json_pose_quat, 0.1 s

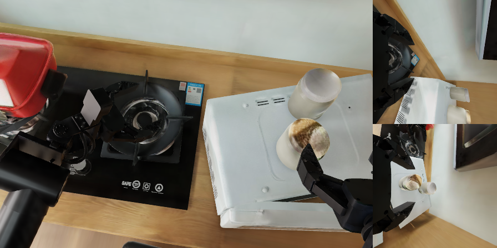R 371 -221 385, 79 14 -60, 16 -99 -1, 103. L 470 149 183, 71 -56 -43, -66 -74 -12, 103. Camera 158 -10 890, 36 8 -93, 23 -97 0
{"right": {"position": [0.371, -0.221, 0.385], "rotation": [0.040, -0.890, -0.072, -0.448], "gripper": 0.103}, "left": {"position": [0.470, 0.149, 0.183], "rotation": [0.141, 0.779, -0.332, 0.513], "gripper": 0.103}}

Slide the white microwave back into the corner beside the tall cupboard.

{"left": {"position": [0.440, 0.083, 0.154], "rotation": [0.177, 0.776, -0.328, 0.509]}}
